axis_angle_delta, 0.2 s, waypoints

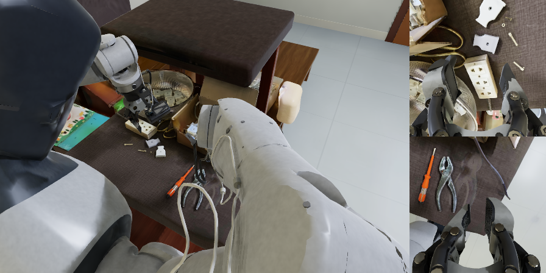R 358 -196 140, 39 14 -91, 34 -94 0, 19. L 438 117 82, 10 -20 -97, -91 38 -17, 54. Camera -81 -367 714, 62 33 -71, 47 -88 0

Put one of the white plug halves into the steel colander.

right position: 0.0 0.0 0.0; gripper: 2.0
left position: 0.1 -0.8 -0.7; rotation: -0.08 0.53 -0.84 7.2; gripper: 5.3
